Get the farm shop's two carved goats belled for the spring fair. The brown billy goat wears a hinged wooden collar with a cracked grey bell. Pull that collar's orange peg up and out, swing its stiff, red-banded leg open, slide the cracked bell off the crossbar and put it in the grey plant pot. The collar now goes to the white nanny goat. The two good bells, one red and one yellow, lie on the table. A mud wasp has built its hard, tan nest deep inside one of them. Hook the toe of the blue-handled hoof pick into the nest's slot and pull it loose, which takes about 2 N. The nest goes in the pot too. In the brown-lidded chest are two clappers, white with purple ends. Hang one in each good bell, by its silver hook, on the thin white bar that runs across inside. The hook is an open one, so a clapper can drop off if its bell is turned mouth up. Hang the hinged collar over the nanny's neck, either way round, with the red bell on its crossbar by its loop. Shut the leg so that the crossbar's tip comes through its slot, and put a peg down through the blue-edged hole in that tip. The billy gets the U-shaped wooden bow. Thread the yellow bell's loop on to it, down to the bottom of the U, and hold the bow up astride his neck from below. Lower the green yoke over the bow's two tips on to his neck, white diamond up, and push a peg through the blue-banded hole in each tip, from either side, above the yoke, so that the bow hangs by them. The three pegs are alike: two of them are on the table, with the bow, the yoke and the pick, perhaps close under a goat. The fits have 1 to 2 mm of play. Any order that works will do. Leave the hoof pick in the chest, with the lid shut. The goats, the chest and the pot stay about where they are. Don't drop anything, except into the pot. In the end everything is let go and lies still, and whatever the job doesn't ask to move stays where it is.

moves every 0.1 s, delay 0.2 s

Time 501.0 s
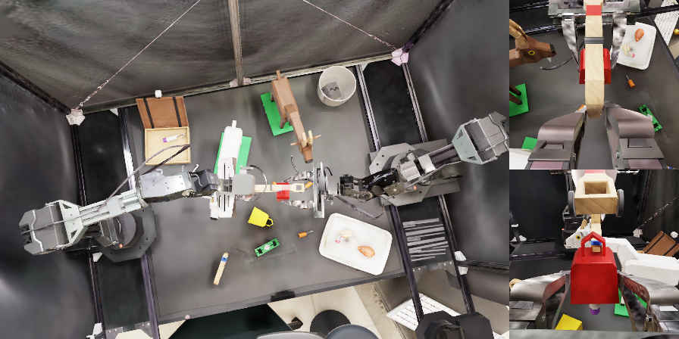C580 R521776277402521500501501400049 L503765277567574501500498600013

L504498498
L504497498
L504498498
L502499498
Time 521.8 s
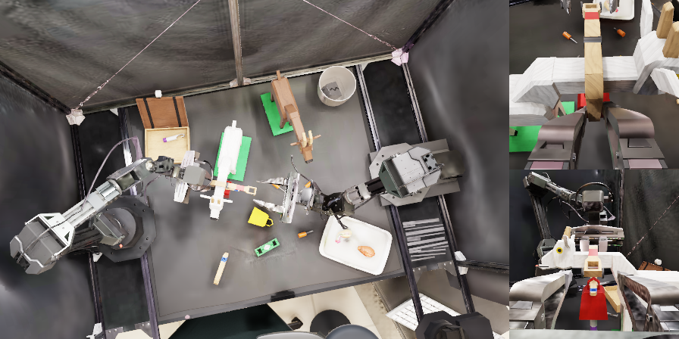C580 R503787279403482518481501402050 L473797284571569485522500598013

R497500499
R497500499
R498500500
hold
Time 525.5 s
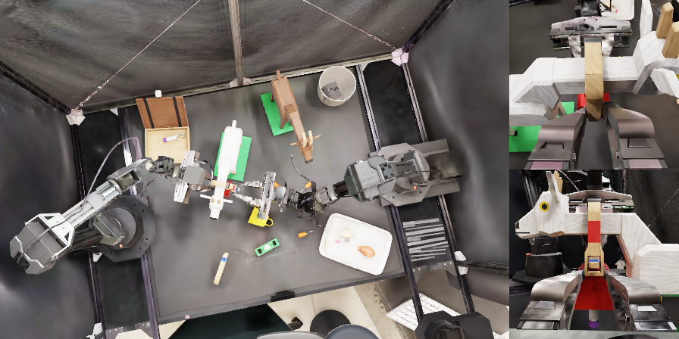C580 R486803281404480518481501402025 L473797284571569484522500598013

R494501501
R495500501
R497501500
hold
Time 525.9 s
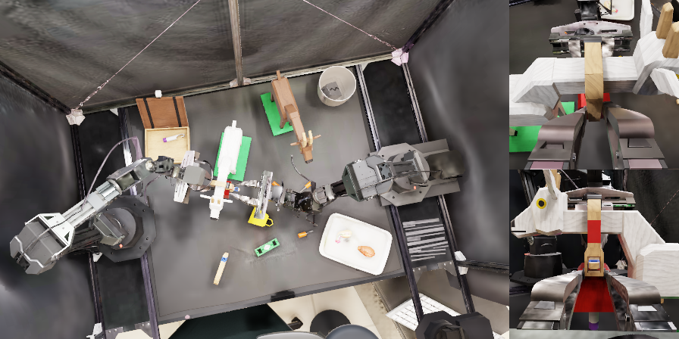C580 R484803282404480518481501402025 L473797284571569484522500598013

hold
hold
R500500501500500499519
R500500500500500499519
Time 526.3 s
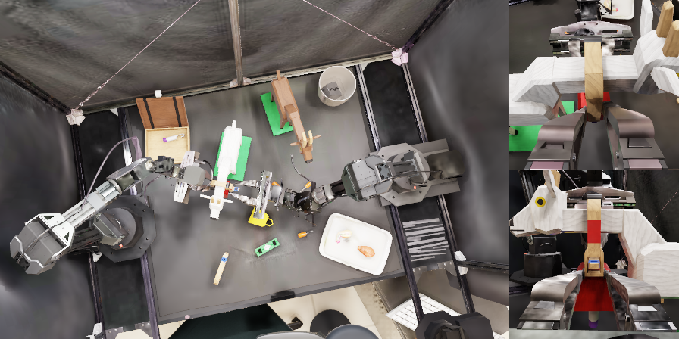C580 R484804282404480518481501402025 L473797284571569485522499598013

R500499500499500500514
R500498499
R500498499
hold
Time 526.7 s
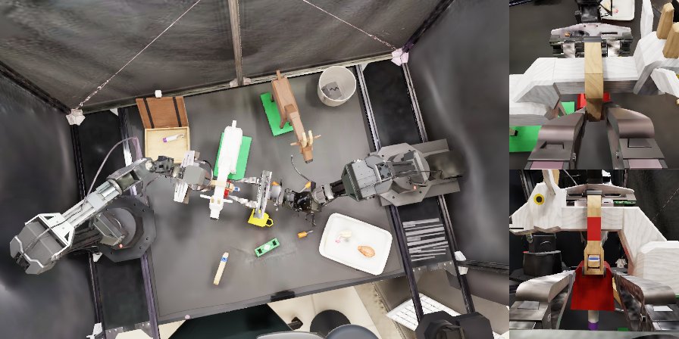C580 R483804282403481518481501402043 L473796284571569485522500598013

R501498499
hold
hold
R500498499
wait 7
R505500499
R510501498
R520505496500499497493
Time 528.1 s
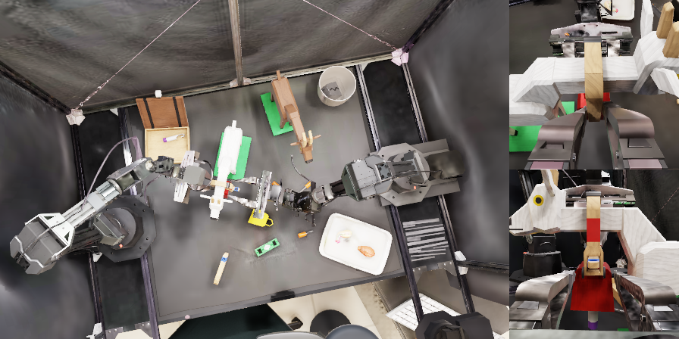C580 R483804282404481519481501402043 L473797284571569485522500598013

R526508493501498495493
R526511491500495490500
R523513491500492485500
R521514491500491482500
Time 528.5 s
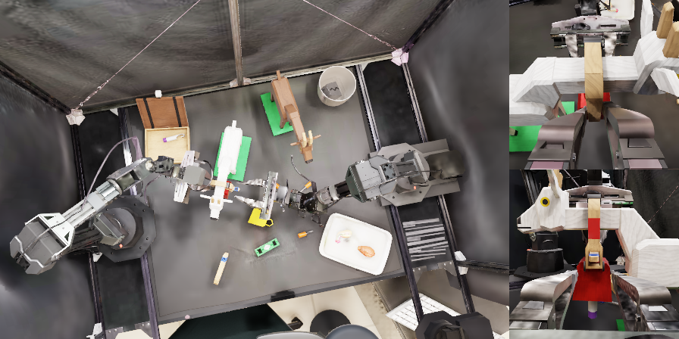C580 R490805280402485517483501401037 L473797284571569485522500598013

R520517492500491480500
R519518493500491480500
R520518494500490480500
R520518494500490480500
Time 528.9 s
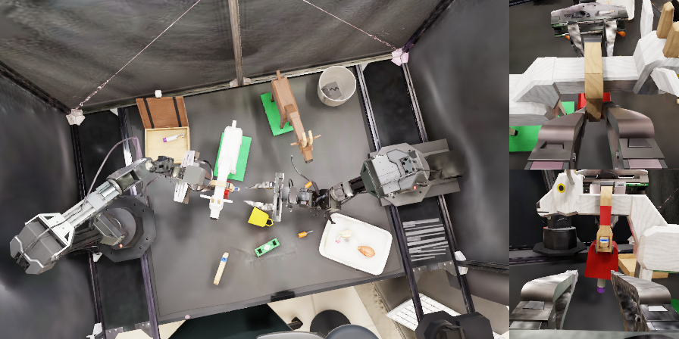C580 R496808276400506505495503400037 L473797284571569485522500598013

R520517496500491480500
R521518495500491480500
R522518493501491480500
R522518493501492479500
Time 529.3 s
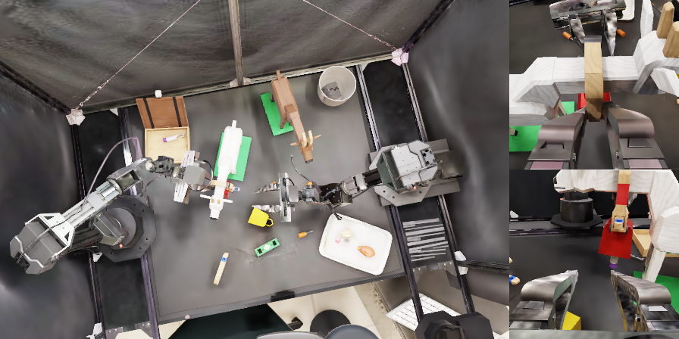C580 R502812273404528493508501400037 L473797284571569485522500598013

R523518493501492479500
R523518493501493479500
R523518493502493480500
R522516492503494480500
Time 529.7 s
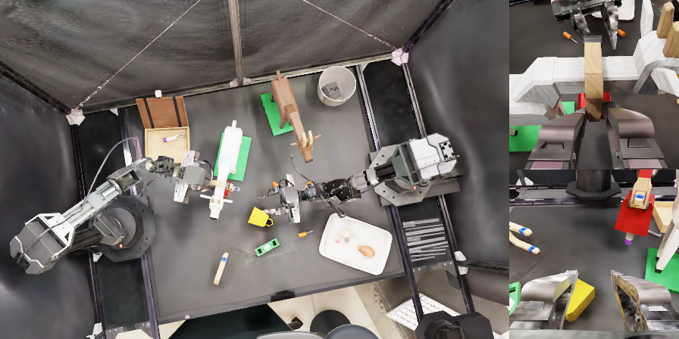C580 R509816269414549484518499402037 L473797284571569485522500598013

R521514490503494480500
R520510487503495481500
R521509484504494481500
R522509483504495481500
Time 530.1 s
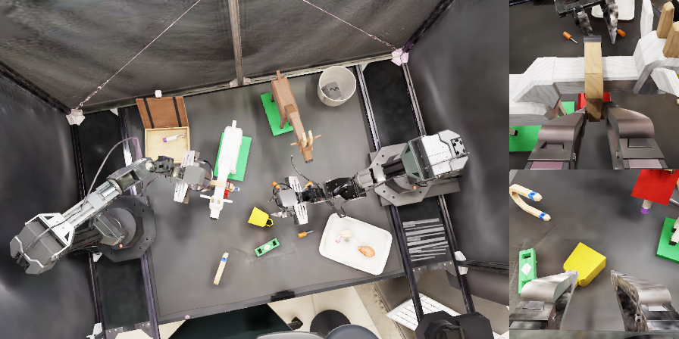C580 R517820266429568480524496403037 L473797284571569485522500598013

R522508482504495481500
R522508483505496481500
R522508482506496481500
R523509481507497481500
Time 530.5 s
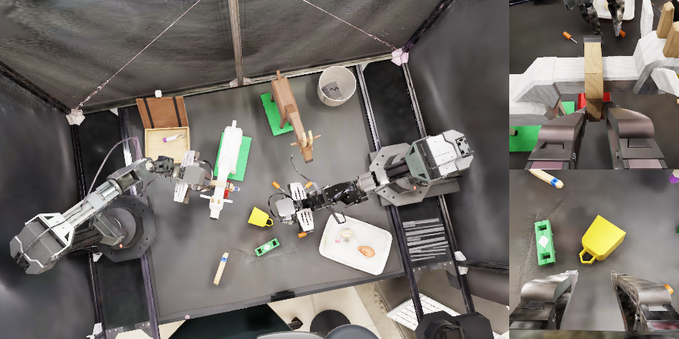C580 R525822261448583480528494404037 L473797284571569485522500598013

R525510480508497481500
R526514481509497480500
R523513483509497482500
R518512487507498486500
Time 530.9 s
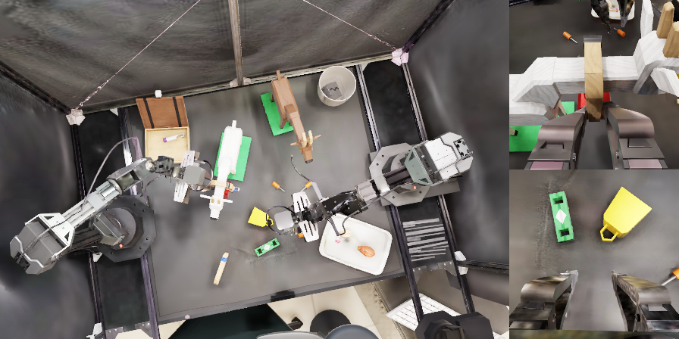C580 R532823255464592485529495404037 L473797284571569485522500598013

R514511489506499488500
R512511491505499490500
R511511492505499491500
R509510493504499492500
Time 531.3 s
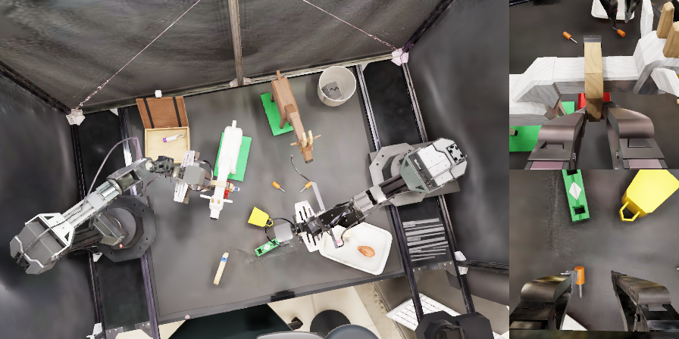C580 R538825250480598491530498405037 L473797284571569485522500598013

R508509494504499493500
R506508496503499495500
R506508496503499495500
R507509495503499494500
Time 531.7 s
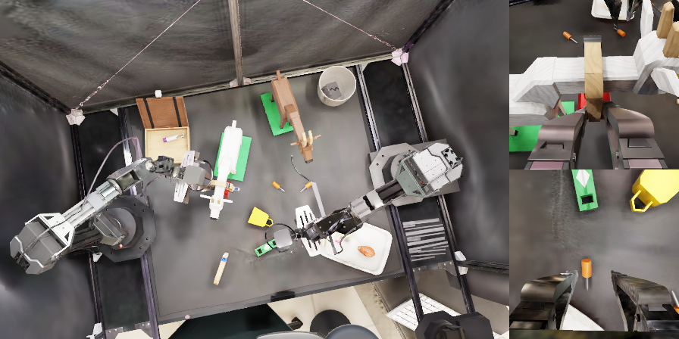C580 R541826248486599495531499405037 L473797284571569485522500598013

R507510495503500494500
R504508497502500496500
R502507498501500497500
R501506499
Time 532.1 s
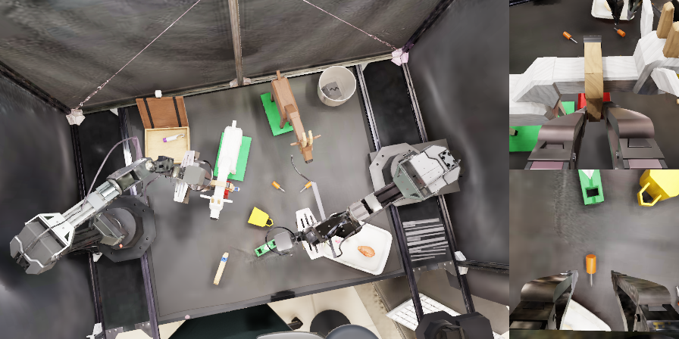C580 R542827247490599497531500405037 L473797284571569485522500598013

R501506500
R501507500
R501505500
R500503500
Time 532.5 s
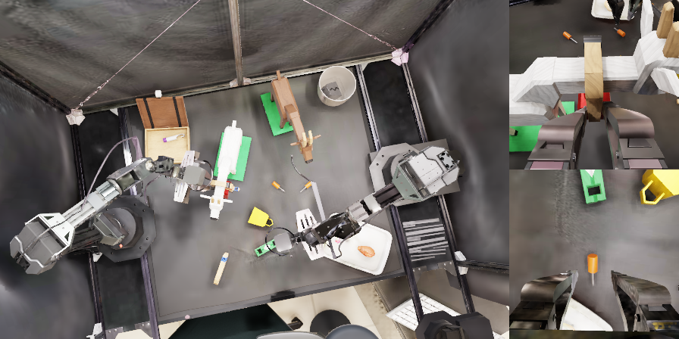C580 R543828247491600497531500405037 L473797284571569485522500598013

hold
hold
hold
hold
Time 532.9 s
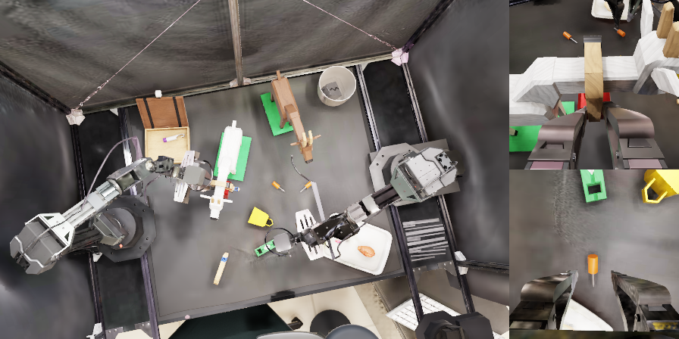C580 R543828246492600497531500405037 L473797284571569485522500598013

hold
R500503500
R500507500
R499513501
R499515500
R501516501
R503512502
R504511503501499499500
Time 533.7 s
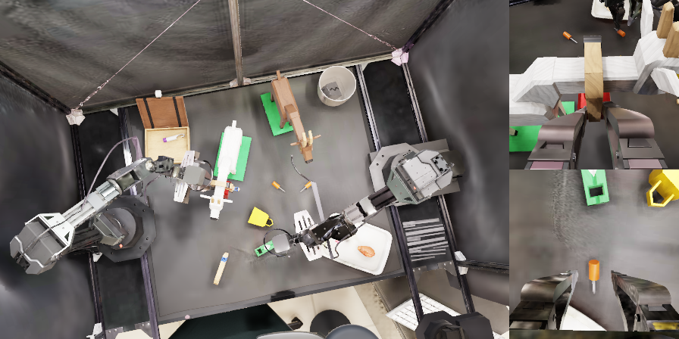C580 R542832246491600497531500405037 L473797284571569485522500598013

R504511503
R504513504
R503513503
R504510503
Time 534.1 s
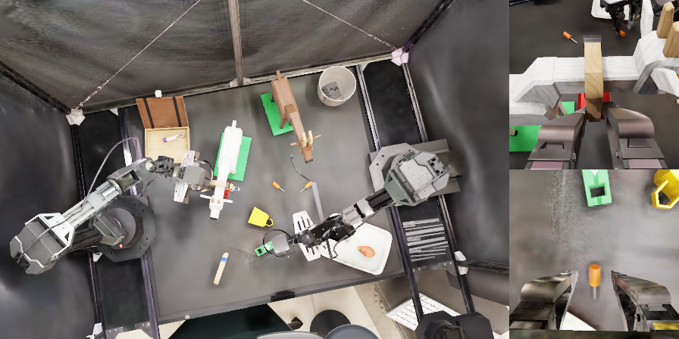C580 R541834245491600497532500405037 L473797284571569485522500598013

R504508504
R504508504
R504507504
R504505504
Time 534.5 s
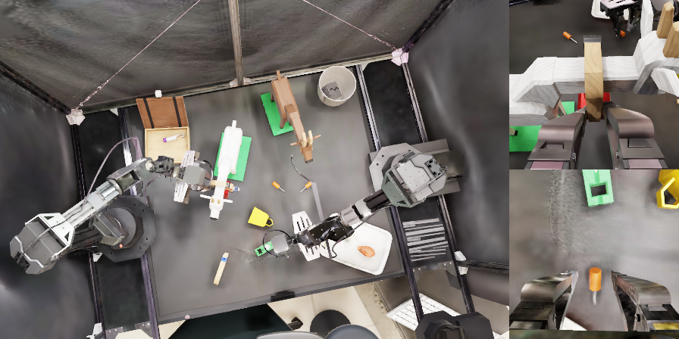C580 R541837245491600496532500405037 L473797284571569485522500598013

R504503504
R504503504
R504503504501501499495
R504503504501500499495
R503502503501500500492
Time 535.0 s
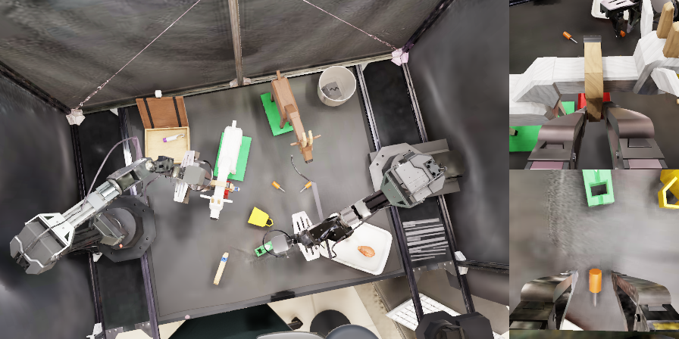C580 R541837245491600497532500405035 L473797284571569485522500598013

R501501502500500500492
R501500501500501500492
R500499500500501500492
R500500500500501500492
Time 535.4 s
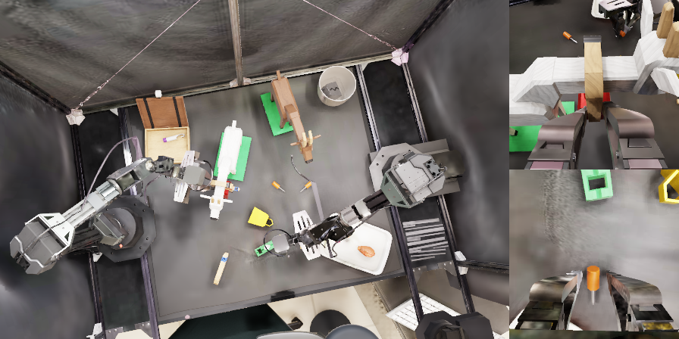C580 R542838246492600497532500405025 L473797284571569485522500598013

R500500500500500500492
R501500500500500500492
R500500500500500500493
R500499500500500500494
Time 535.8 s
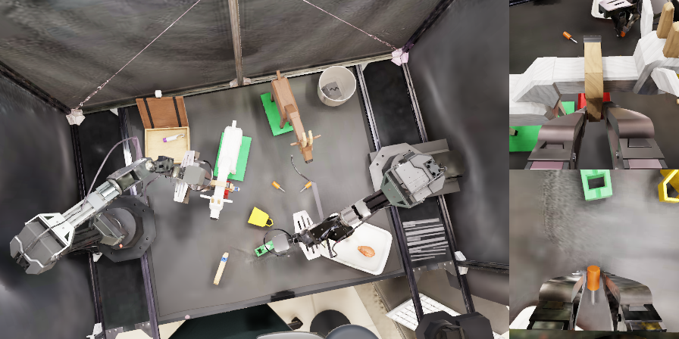C580 R542838246492600497532500405014 L473797284571569485522500598013

R500499500500500500495
R500499500500500500495
R500499500500500500506
hold
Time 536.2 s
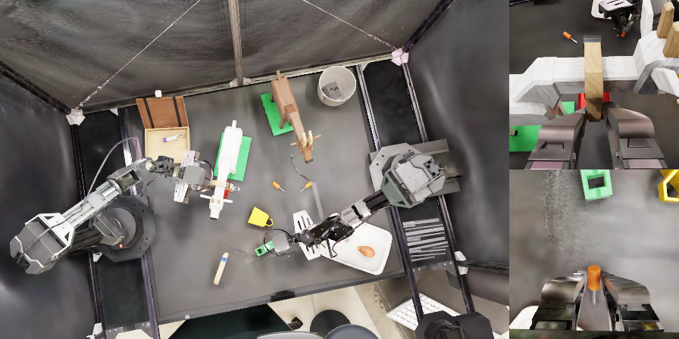C580 R542838246492600498532500405013 L473797284571569485522500598013

hold
hold
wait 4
R500494500500500500490
R499489500
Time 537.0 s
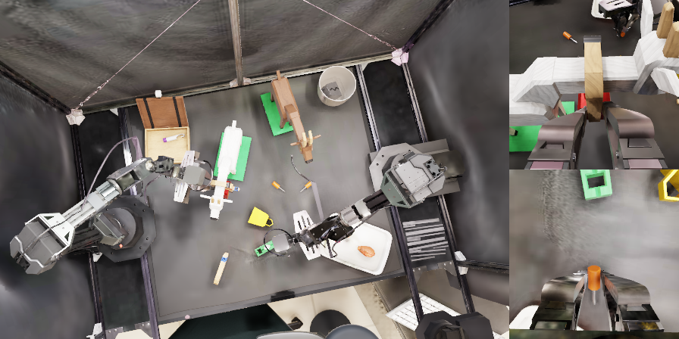C580 R542838246492600498532500405013 L473797284571569485522500598013

R496478501499500502490
R492469502498500504490
R482466507495501510490
R474468512493501514490
